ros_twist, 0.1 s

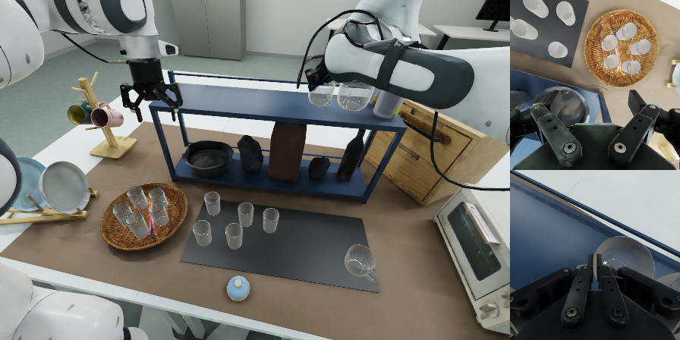R 692 -21 409, 51 34 -79, 55 -83 0, 7. L 481 407 349, -16 -3 -99, -35 94 3, 88. Camera -36 26 700, 72 13 -68, 19 -98 2

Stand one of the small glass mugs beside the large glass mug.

right_twist: {linear: {x: 0.000, y: 0.000, z: 0.000}, angular: {x: 0.00, y: 0.00, z: 0.00}}
right_gripper: {position: 0.022}
left_twist: {linear: {x: 0.000, y: 0.000, z: 0.000}, angular: {x: 0.00, y: 0.00, z: 0.00}}
left_gripper: {position: 0.088}
